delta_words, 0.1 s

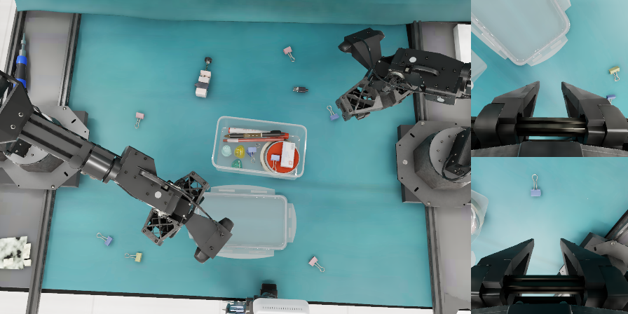R 279 844 315, 0 100 -1, 93 0 38, 36. L -122 872 96, -3 100 1, -63 -1 -78, 31. Camera 969, 0 97 24, 100 0 0

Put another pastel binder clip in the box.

R right 0 tipaway 0 open 1 L left 23 up 2 near 21 ccw 6 tipright 1 open 1
